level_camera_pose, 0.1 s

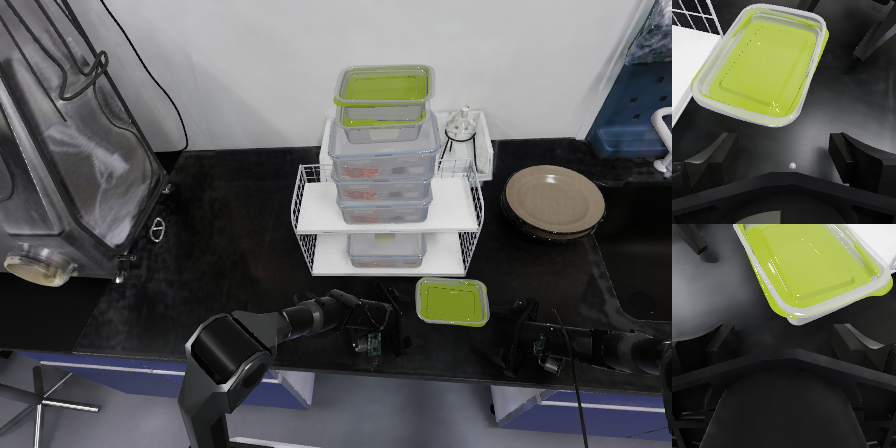R 234 787 283, -67 62 42, 53 0 85, 85. L 69 783 312, 70 69 15, 20 1 -98, 85. Camera 813, -10 79 61, 99 13 0
R559697321433562542553500585085 L517696328570569515520501402085

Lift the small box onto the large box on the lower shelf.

R556697324434562542552499585086 L522696329573568511514501401085
